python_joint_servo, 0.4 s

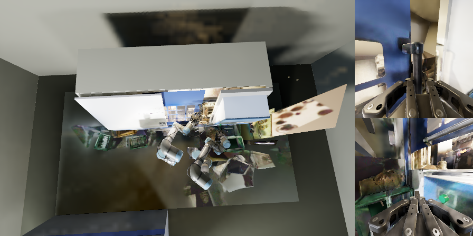R joints -126 -68 -136 -43 106 -126, 281 -495 444, 48 3 -88, 87 6 48, 0. L joints -118 -105 -120 28 81 -11, 509 -247 552, 76 -59 -27, -55 -81 22, 28. Camera 162 34 2226, 16 0 -99, 2 -100 0
right.servo_j([-2.199, -1.179, -2.382, -0.743, 1.857, -2.205])
right.gripper.move(0.000)
left.servo_j([-2.055, -1.840, -2.103, 0.496, 1.412, -0.185])
left.gripper.move(0.028)

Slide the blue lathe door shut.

right.servo_j([-2.190, -1.257, -2.286, -0.749, 1.869, -2.188])
left.servo_j([-2.215, -1.981, -1.895, 0.432, 1.560, -0.233])
left.gripper.move(0.027)
